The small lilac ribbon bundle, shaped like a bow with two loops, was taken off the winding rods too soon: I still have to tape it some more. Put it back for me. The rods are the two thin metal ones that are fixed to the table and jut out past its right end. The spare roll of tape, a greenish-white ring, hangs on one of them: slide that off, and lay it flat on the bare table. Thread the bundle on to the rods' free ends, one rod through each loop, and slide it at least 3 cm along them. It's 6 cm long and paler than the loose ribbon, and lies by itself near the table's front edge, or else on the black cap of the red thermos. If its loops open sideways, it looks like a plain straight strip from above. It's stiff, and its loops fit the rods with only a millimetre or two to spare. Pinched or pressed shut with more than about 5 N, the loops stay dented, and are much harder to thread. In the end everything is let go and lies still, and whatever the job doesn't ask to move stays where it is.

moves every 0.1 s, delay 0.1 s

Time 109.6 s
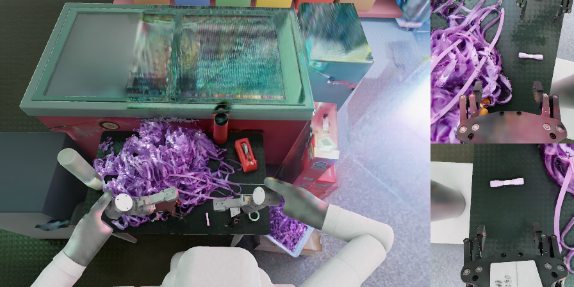C561 R510772314449586495491500600065e612696281 L467755323572566520527500404069e378710242

R469503498500498500500 L470487510500496500500
R480502498 L481493506
R484502499 L484494505500498500500
R484502500500499499500 L485492504500497499500
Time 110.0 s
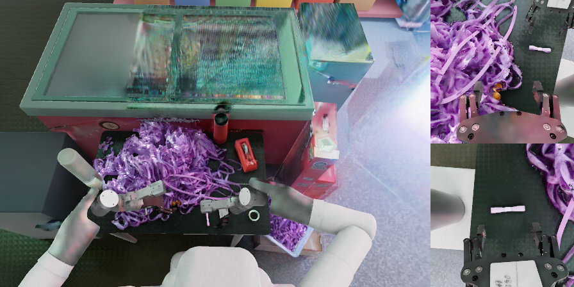C561 R500773313450586494489500599065e605699288 L458750326572565523531500405069e375702240

R484501499 L484493504
R487501500e491509506 L488496503
R490501500e493509503 L490496503500499500500
R491501499 L492496503
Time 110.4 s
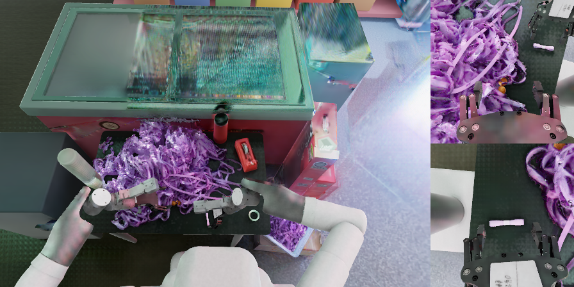C561 R495774313451587493488501599065e601702291 L453747327572565525533500406069e375700238

R493501500 L493497502500499499500
R493501500 L493497502
R493501500500499500500 L493497502500498500500
R493500500 L494497502
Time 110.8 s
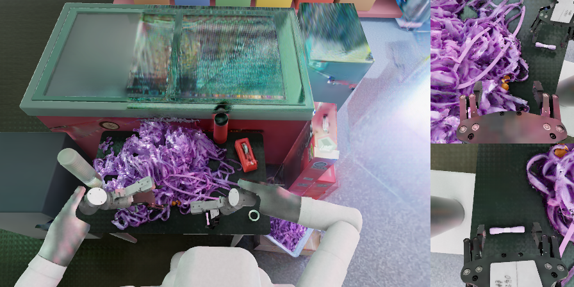C561 R492774313450587493487500599065e599703292 L451746328572565527535500406069e375700237

R496500501 L497498500
hold
hold
hold
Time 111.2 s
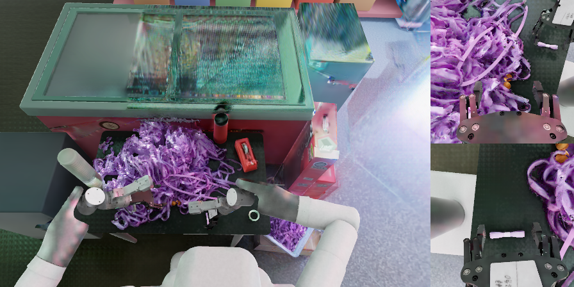C561 R491774313450587493487500599065e599704293 L450745328571565527535500406069e375701236

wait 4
R503505499
R505509499
R506510498
R504507499
R502506499
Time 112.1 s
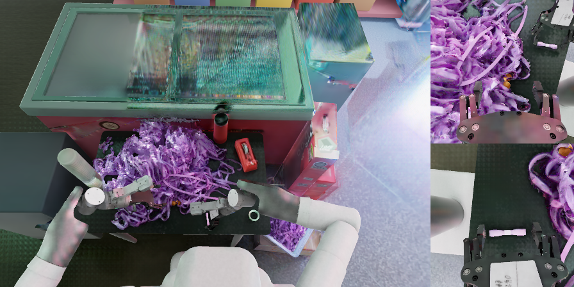C561 R493777313451587493487500599065e599704292 L450745328571565527535500406069e375701236

R501507500
R501508499
R502507499
R501507499
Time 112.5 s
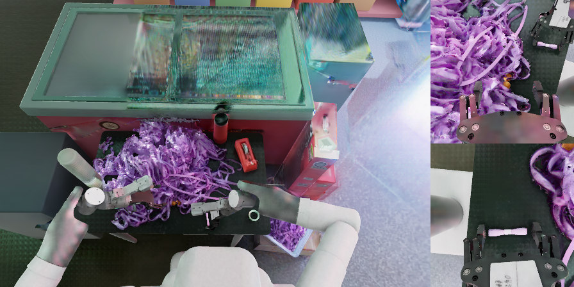C561 R493779313451587493487500599065e599705291 L450745328571565527535500406069e375701236

R501504499500500500495
R500502499500500500495
R500500499500500500495
R500500499500500500495
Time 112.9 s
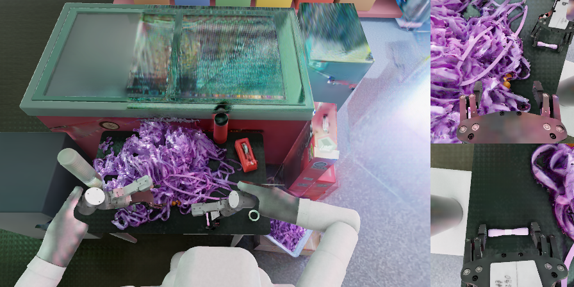C561 R494780313451587493487500599061e599705291 L450745328571565527535500406069e375701236

R500500499500499500495
R500500499500499500495
R500500499500500500495
R500500500500500500495
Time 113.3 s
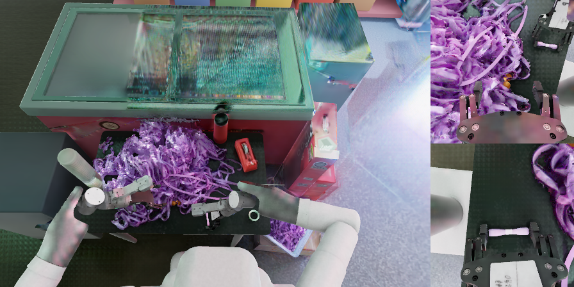C561 R494780313451587493487500599058e599705291 L450745328571565527535500406069e375701236

R500500499499500500508
hold
hold
hold
